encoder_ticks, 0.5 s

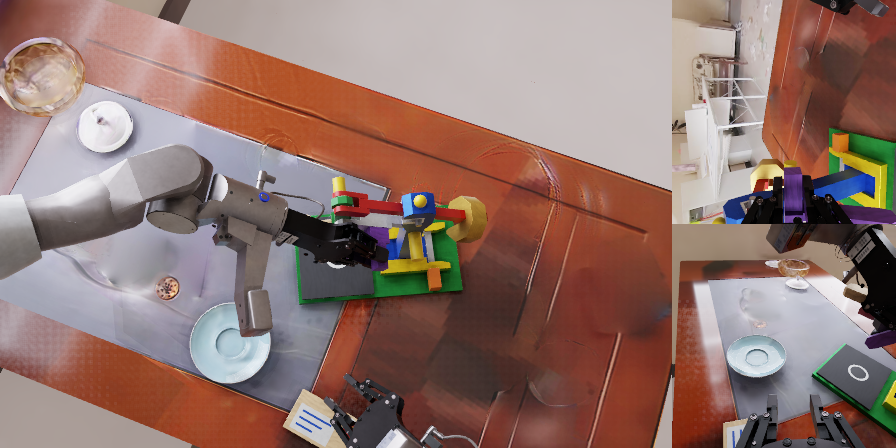R joints 25 69 -90 -123 23 -11 -8, 233 -16 129, 37 86 -34, 93 -36 11, 30. L joints -55 50 81 -94 27 -34 -10, 404 5 174, 12 -89 -44, -21 41 -88, 18. Camera 149 -37 1093, 29 11 -95, 35 -94 0
2337,2829,1026,651,2306,1921,1955,30,1427,2619,2972,984,2359,1661,1933,18

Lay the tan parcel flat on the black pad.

2337,2829,1026,651,2306,1921,1955,30,1420,2655,2967,970,2348,1639,1932,23
